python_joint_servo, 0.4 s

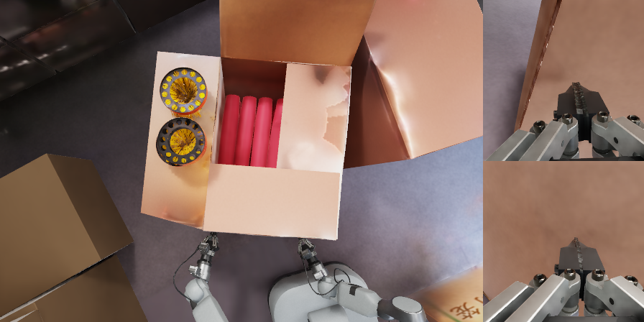R joints -49 87 -58 39 25 28 55, 415 49 394, 94 18 -30, 27 -91 31, 0. L joints 40 -51 5 -25 -60 -9 52, 547 437 475, 77 -44 -45, -29 -88 37, 0. Camera 723 268 1794, 8 -2 -100, -24 -97 0
right.servo_j([-0.854, 1.514, -1.020, 0.678, 0.440, 0.486, 0.953])
right.gripper.move(0.000)
left.servo_j([0.700, -0.896, 0.086, -0.428, -1.056, -0.163, 0.915])
left.gripper.move(0.000)

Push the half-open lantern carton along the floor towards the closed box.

right.servo_j([-0.840, 1.474, -1.011, 0.716, 0.453, 0.462, 0.944])
left.servo_j([0.723, -0.857, 0.083, -0.548, -1.061, -0.093, 0.848])
